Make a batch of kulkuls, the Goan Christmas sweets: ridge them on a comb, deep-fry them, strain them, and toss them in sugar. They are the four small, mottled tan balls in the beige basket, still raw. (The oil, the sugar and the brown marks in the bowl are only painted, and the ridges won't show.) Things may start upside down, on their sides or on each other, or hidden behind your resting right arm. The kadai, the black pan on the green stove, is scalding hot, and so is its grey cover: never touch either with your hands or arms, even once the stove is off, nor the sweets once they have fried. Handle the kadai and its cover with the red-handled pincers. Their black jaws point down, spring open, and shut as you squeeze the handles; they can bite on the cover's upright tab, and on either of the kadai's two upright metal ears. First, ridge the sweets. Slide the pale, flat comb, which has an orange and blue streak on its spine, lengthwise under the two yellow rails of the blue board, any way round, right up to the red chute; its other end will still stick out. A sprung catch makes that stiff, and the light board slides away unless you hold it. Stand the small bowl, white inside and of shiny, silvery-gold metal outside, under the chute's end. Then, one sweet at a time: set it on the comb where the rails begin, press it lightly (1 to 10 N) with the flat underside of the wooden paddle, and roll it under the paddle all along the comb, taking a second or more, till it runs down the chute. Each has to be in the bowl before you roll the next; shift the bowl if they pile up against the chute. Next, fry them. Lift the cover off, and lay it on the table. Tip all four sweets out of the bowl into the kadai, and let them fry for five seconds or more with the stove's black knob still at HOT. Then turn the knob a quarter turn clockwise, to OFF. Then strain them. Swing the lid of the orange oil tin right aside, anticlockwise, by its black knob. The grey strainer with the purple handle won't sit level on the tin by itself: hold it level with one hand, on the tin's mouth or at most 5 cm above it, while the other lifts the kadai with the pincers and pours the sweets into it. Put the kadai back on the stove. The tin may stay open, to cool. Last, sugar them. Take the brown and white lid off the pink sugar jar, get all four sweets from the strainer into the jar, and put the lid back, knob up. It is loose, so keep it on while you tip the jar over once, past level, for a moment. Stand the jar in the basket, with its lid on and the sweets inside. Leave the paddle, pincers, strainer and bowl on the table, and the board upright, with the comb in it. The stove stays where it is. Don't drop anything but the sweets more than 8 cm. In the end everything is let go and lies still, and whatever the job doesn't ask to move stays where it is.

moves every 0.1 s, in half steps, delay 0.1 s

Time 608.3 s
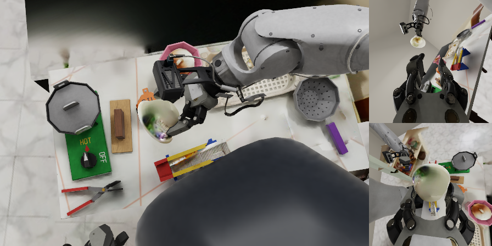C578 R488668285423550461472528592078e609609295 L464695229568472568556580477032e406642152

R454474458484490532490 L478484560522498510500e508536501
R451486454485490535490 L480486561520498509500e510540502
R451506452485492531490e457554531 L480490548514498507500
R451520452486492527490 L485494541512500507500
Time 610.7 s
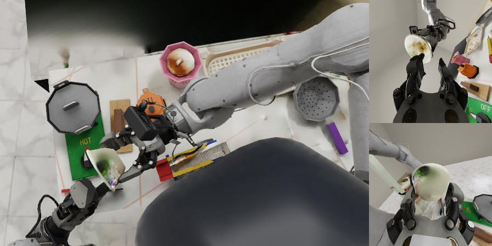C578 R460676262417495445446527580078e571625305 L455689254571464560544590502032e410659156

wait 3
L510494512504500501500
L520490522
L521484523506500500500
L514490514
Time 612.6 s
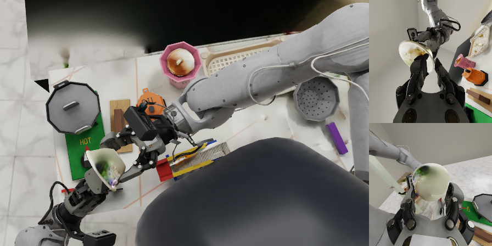C578 R460676262417496445446527580078e571625305 L462685261571462559544590505014e412663158

L501504498500500500487
L503504499
L503504499
L503504499
L503504499
L503504499
L503504497
L503504497
L503504499
L503504499
L503504497
L503504497
L503504499
L503504499
R500500500499500502527 L503504497
R500500500499500502527 L503504497
R501502498502500501522 L503504499
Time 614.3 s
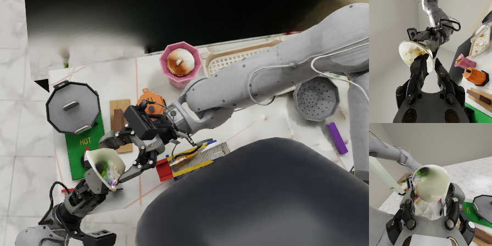C578 R460674262416494445446526580089e571625305 L462685261571462559544590506014e412663158

R504512499503500497505
R506512500
R506512500
R506514500
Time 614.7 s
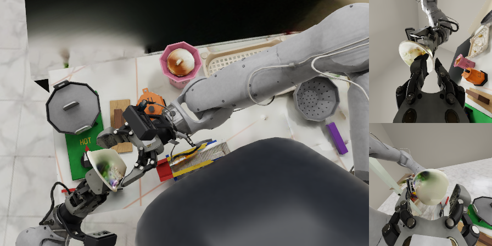C578 R460674262416493445446526580103e571625305 L463685261571462559544590505014e412663158

R504514501
R504514501
R504514501
R506514500
R506514500
R504510501
R504510501 L499506497497500503490
R504510501 L499510497495502507490
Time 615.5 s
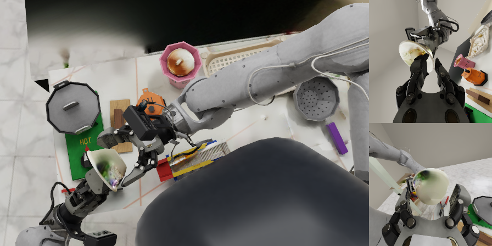C578 R460674262416494445446526580103e571625305 L463685261571462560543590505014e412663158

R521510512 L500528494489502519490
R540510525e520482499 L500542494485502529490
R544502531e524474498 L499546491482504532490
R539498527 L497546490482504532490
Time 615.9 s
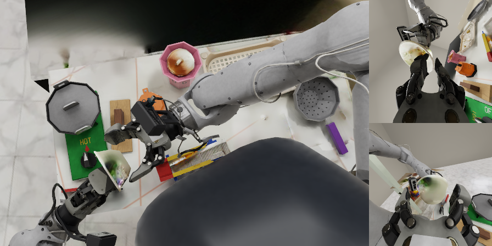C578 R464675265417494445446526580103e574623305 L463693260576479561529595496014e410658157

R532492522 L497546490481504534490
R529492521 L499548491481504534490
R531478520 L499546491483504534490
R534462523 L499546491482502532490
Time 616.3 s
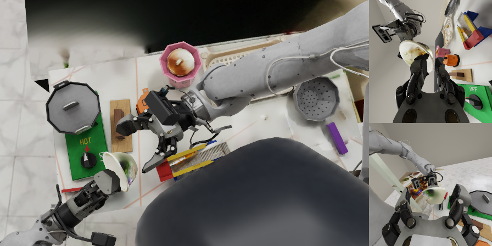C578 R471672269417494445446526580103e579619305 L462703258579507561505598482014e407651156

R522474516 L497544490482502532490
R507494509 L500544489481504534490
R504504499 L499544491483504534490
R503504499 L499542491484504532490
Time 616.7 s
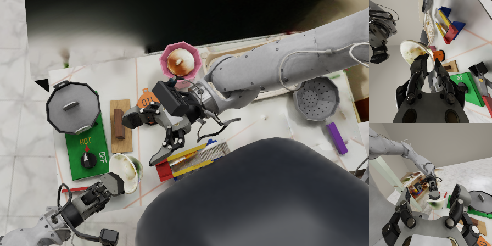C578 R474668272416494445446525580103e584616304 L462714257575535556481593468013e405646156

R502504501 L499542491482504532490
R502504501 L498542493482504532490
R502504501 L500542494485504531490
R502504501 L504542495485504531490
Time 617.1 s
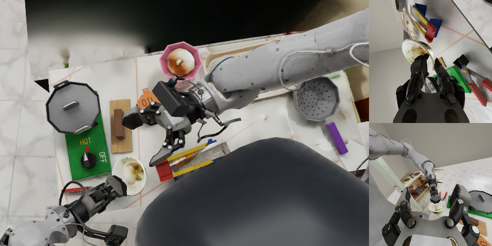C578 R474668272417494445446525580103e584616304 L460725255564560548458580456013e405646157

R502504501 L504540495483504528490
R502504501 L505534498486504527490
L505530498489502524490
L507524498491502518490
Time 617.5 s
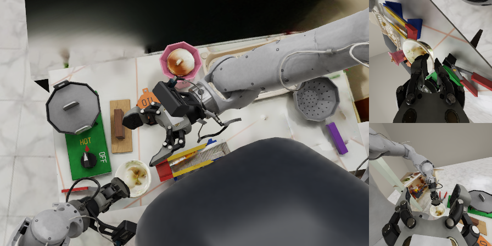C578 R474668272416495445446526580103e584616304 L460734253550578538442562448012e405651160

L503520497493502514490
L503516499493502512490
L503514499494502511490
L504510499495502507490
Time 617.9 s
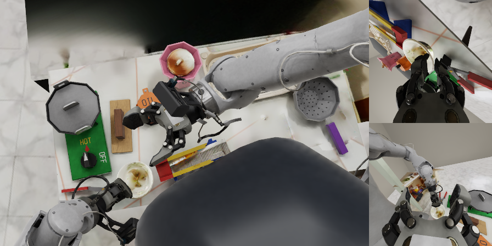C578 R474668272416495445446526580103e584616304 L459739252540585533435552445012e406656163

L503510497495502507490
L503512499495502509490
L503506499
L502506501499502504490
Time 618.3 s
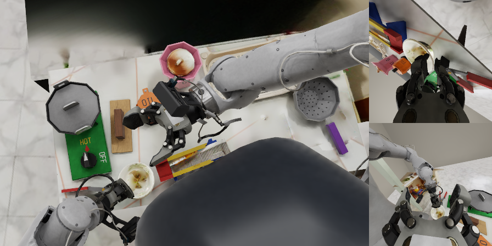C578 R474668272416495445446526580103e584616304 L460741252536589529432546444012e407658165

L499510497495502507490
L503508499e494494517
Le492490510
L496500499
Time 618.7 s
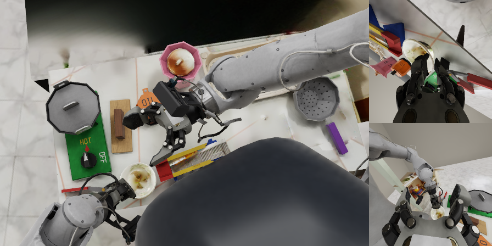C578 R474668272416495445446526580103e584616304 L461742252534590527430543443012e406659167

L494500498
hold
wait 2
R499500502500500500492 L500502500
R501500503501500498492 L502502501503500499490
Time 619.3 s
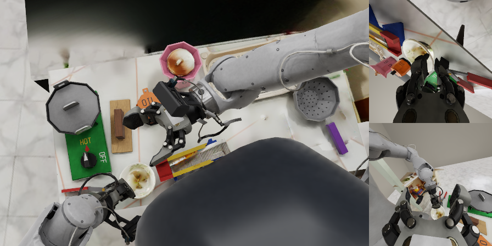C578 R474668272416495445446526580102e584616304 L460742252533590527430543443012e406658168

R499510527503508486485 L508512503505502493490
R497516550504514476489 L512522502506504489490
R501514562508516473485 L514518503503504492490
R504514565509514469490 L518510502e498504516
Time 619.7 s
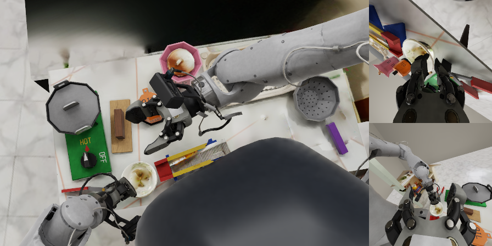C578 R474671279413506451455531584085e585611302 L461745253538588530431548446012e406659168

R510508565511512470487 L519502507e496500518
R513504569513512471491 L517500506
R520498567513510471490e511452474 L515502505
R527494565515506471493e514456473 L515502505
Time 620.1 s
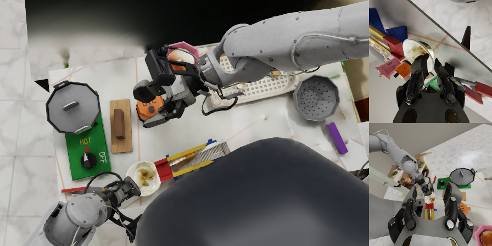C578 R477674292413530460471534589069e585600298 L464746254539587529431549447012e406660170

R532484565514506473492 L515502505
R535484562514504473494 L513502505
R536482558515500476492 L509502503500500500524
R539480557515500478494e514476480 L504500501500500500524
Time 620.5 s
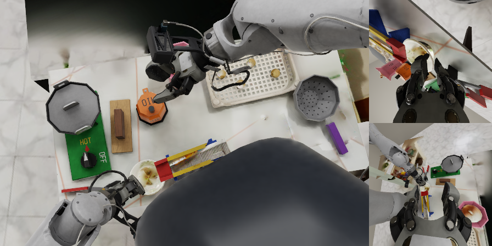C578 R484672304420550466480531593059e587591292 L467746255539587529431549447014e407661171

R541482557513500475492e518484485 L502500501500500500519e495492509
R541482556512500479494 Le492490510
R540492555514500480493
R544504554515498478495
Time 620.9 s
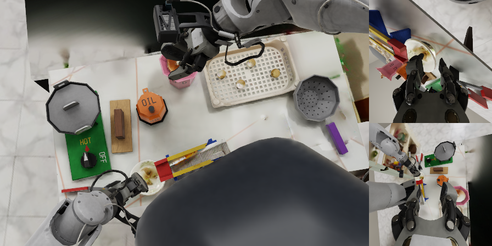C578 R493670315431566470484526595049e589587289 L468746255539587529431549447035e406660172

R544516550515498478500e508510507
R542526547514498480500e518520515
R537534539509498486500
R534544534509498486500
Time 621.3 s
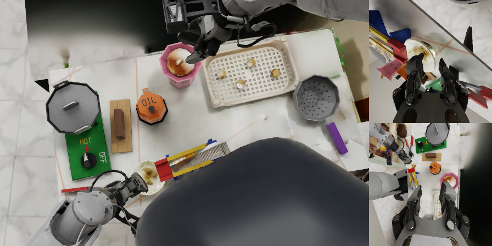C578 R503674324443579476486519597046e589588290 L467746255539587529431549447035e406660172

R533556525509496488500
R531560520507496492500e519540524
R528564517505498493500e525546526
R521562512504498495500
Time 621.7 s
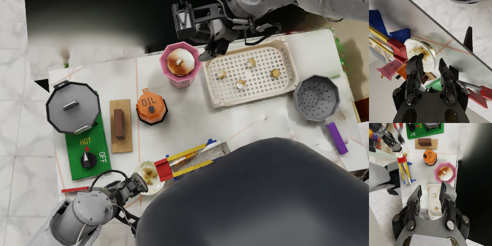C578 R510685329450584480485514598046e591593293 L467746255539587529431549447035e406660173

R521562512506496496500
R521562512506496496500 Le495492507
R523564513504496495500 Le495492507
R524566511504496495500e510544519
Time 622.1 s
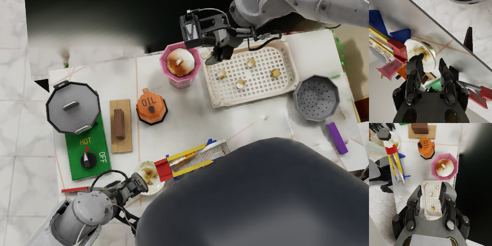C578 R515698332454587482482511598046e592600297 L467746255539587529431549447035e406660173

R523566513506498496500e511544517
R522564510506498496500
R524564511504496495500
R524564511504496495500
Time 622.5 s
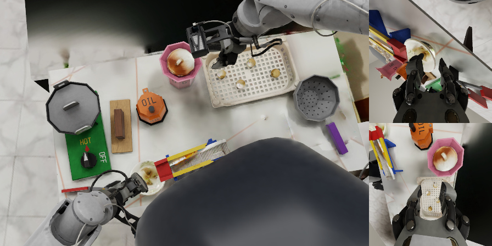C578 R520711335458589485480507598046e593607300 L467746255539587529431549447035e406659173

R525566513507496494500
R526566511507496494500
R524564511504496495500
R524562509504496495500
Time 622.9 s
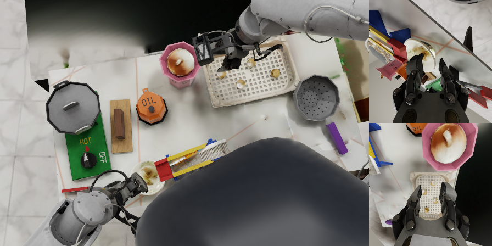C578 R525723337461591487477504597046e592614302 L467746255539587529431549447035e406659173

R520554509504498495500
R517546506504498495500
R512538507
R511532504503498497500
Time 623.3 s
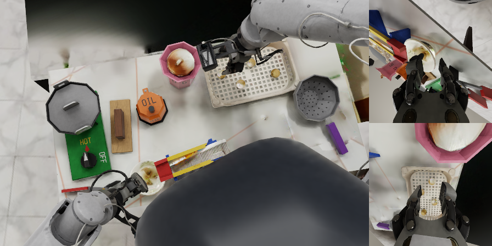C578 R528733339464593489475502597046e590619304 L467746255539587529431549447035e406659173

R511526506
R508522503
R507518505501498498500
R505516504
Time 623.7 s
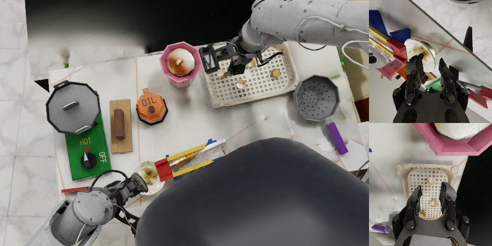C578 R530738340466593490474501597046e590622305 L467746255539587529431549447035e406659173

R503514503503498499500
R504514501
R502508501
R504510501
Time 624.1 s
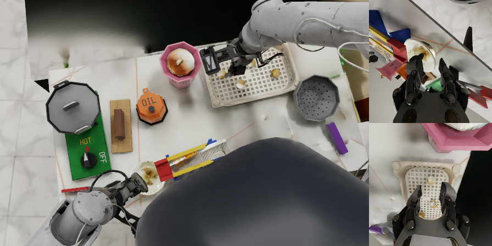C578 R531740340466594491474500596046e589623305 L467746255539587529431549447035e406659173

R503512503503498499500
R504510501
hold
Re491496501
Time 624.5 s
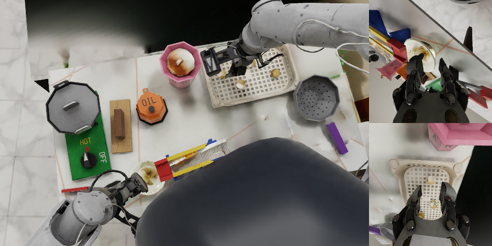C578 R532742340467594491473500596046e589624305 L467746255539587529431549447035e406659173

Re491496501
hold
R497498503
R497498503
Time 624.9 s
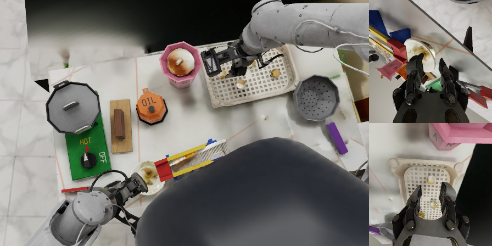C578 R532742340467594491473500596046e588624305 L467746255539587529431549447035e406659173

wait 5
R496520501 L497492497
R494542500 L493482495
R493554495 L486462493501498498500
R493554495 L480446491501496496500
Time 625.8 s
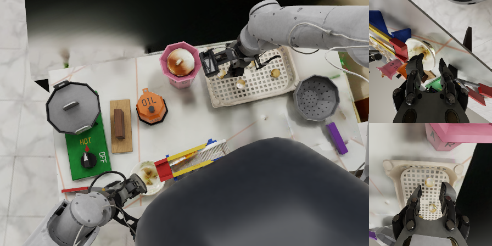C578 R531746341467594492473499596046e586627306 L467743254539587529431549447035e405657172

R495532496499500497470 L479448499501488492500
R499512496499500497470 L483454506500480489500
R498502499500500500481 L488468515499474485500
R501502498500500500490e483492500 L492480521499470480500
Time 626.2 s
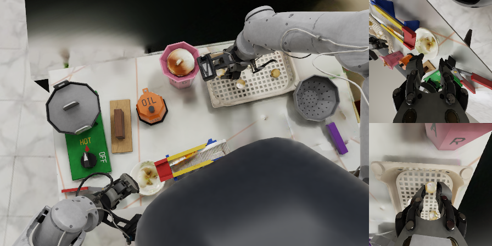C578 R530752341467594491473500596026e583631306 L463734254542584534441554439035e403651167

R501502498500500500490e480490501 L494486523497468478506
R504500499501498498490 L491488524497468478506
R503498499 L493490525499468478505
L493492525499468478500
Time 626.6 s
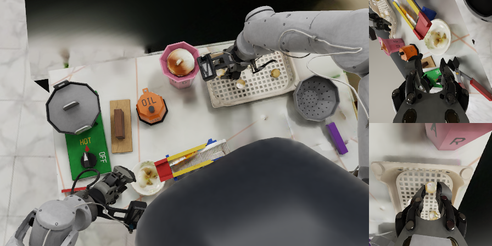C578 R530752341467594491473500596026e581629306 L462730259547577544467561428040e404650165

R501474496 L494494523497468478500
R500450494 L492496523497468478500
R495438485e511440493 L496498524497468478500
R495438473501500498490e512438490 L497498525497468478500
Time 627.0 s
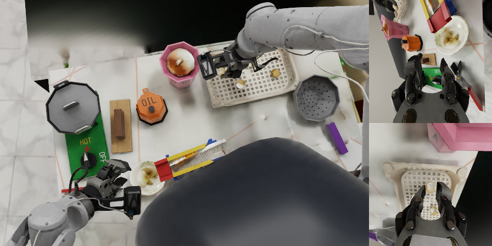C578 R530745339467594491473500596026e582624306 L460728265547570554495563423041e404651163

R494446457 L497498525499468478500
R489450449501498498490 L497502525499468478500
R492460442501496496490 L497502525497470478500
R490464441 L497502525498470476500
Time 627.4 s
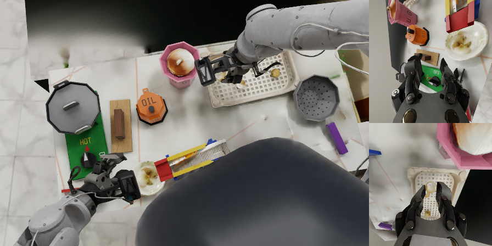C578 R528735331470595492472500596026e585613303 L459728270543563565524561424041e406654162

R490472435501498498490 L497500526500468477505
R490478435501498496490 L498504523497468478505
R489488430499496496490 L500502523497468478500
R486494429499496496490 L499502525498468476500
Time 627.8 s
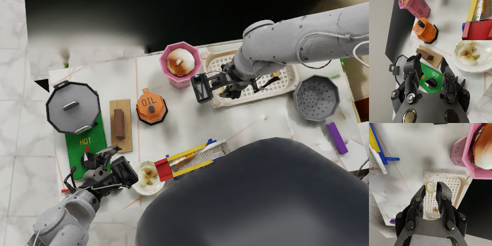C578 R526730318472596493471499596026e586606301 L458728276536557574551554433045e408658162

R486498427499496496490e501494498 L499504525498468476500
R486498427501496496490e500498500 L497506525499468478500e525542494
R484498426501496498490 L497508525499468478500e529544496
R486500422499496496490 L497510525498468476500
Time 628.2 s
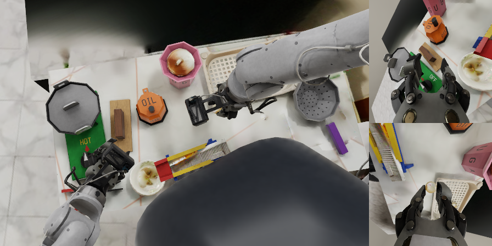C578 R524730305475597493470499595026e585604300 L457728281526552581573544448045e412665162

R488500428 L497512525498468476500
R487500429499494496490 L497514525498468476500
R490502439499496496490 L499516525498468476500
R491500448e488508504 L497516526500468477500
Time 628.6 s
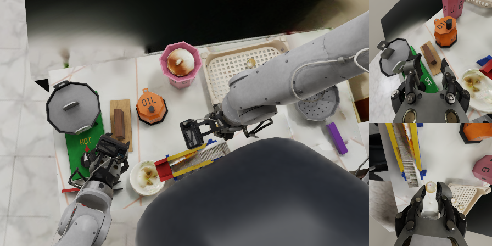C578 R521730291478597494468499595026e581603300 L455731286515550585590529467045e417673163

R494502457499496497490e492508504 L500518523499470478500
R494500464 L499520521499472480500
R496500471 L499516519498478482500
R496500475 L498514516499480485500
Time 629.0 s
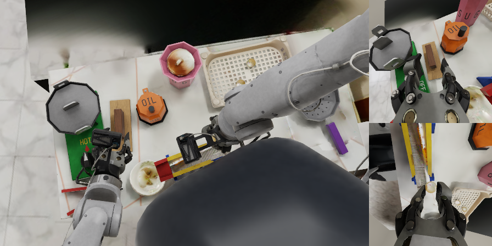C578 R520730284479598493467499594026e578604300 L454734291504549587598515487045e424681164

R497502480 L497510514500484487500e531526503
R498502482501498498490 L503510510500488489500
R498500482 L499510508499488491500
R498500482 L499510508499488491500
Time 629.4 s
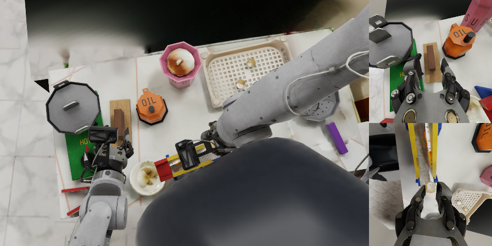C578 R519730281480598494467499594026e577604300 L454736294498549587600507498045e430685166

R500500487 L501508504500492494500
R500502487 L502508505500492494500
R498500487 L499510508498490493500
R498500489 L500506506499494496500
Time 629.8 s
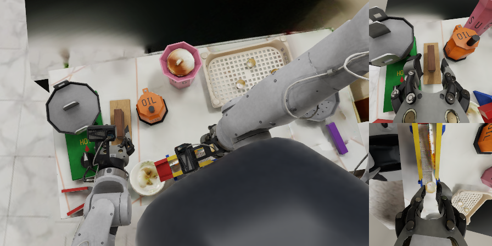C578 R519730279480598494466499594026e576605300 L453738295495550587600503505045e432687166

R498500493
hold
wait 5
R503516499 L500518511
R503530499 L500536523
